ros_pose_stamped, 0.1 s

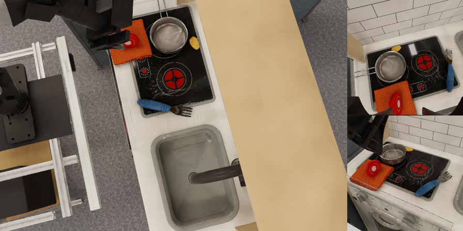R 302 58 134, 61 -14 -78, -26 -96 -3, 49. Camera 350 -251 793, 4 16 -99, 97 -23 0
pose: {position: {x: 0.3020, y: 0.0580, z: 0.1336}, orientation: {x: 0.934, y: -0.130, z: 0.331, w: 0.029}}
gripper: {position: 0.0493}

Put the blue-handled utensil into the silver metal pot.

pose: {position: {x: 0.3008, y: 0.0169, z: 0.1250}, orientation: {x: 0.943, y: -0.137, z: 0.299, w: 0.040}}
gripper: {position: 0.0494}
